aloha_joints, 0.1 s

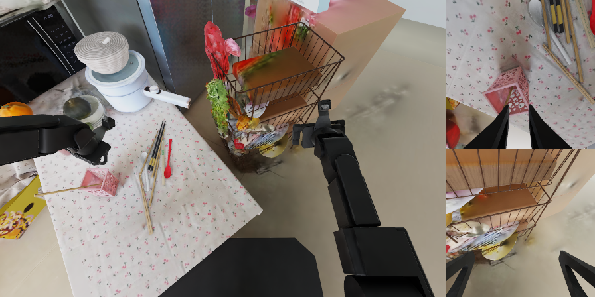R joints -6 8 0 -85 0 1 35, 606 -261 209, 83 -7 -56, 1 -99 14, 99. L joints 60 -56 -105 77 78 7 -50, 505 416 172, 2 11 -99, -39 -91 -11, 22. Torso joints 180. Base. Camera 218 27 733, 50 0 -86, 0 -100 0
[1.043, -0.971, -1.826, 1.340, 1.353, 0.127, -0.867, 0.22, -0.102, 0.134, 0.008, -1.486, 0.006, 0.013, 0.612, 0.99, 0.180, 0.000, 0.000, 0.000]

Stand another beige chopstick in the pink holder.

[0.967, -0.961, -1.791, 1.340, 1.359, 0.204, -0.701, 0.23, -0.102, 0.134, 0.008, -1.486, 0.006, 0.013, 0.612, 0.99, 0.180, 0.000, 0.000, 0.000]
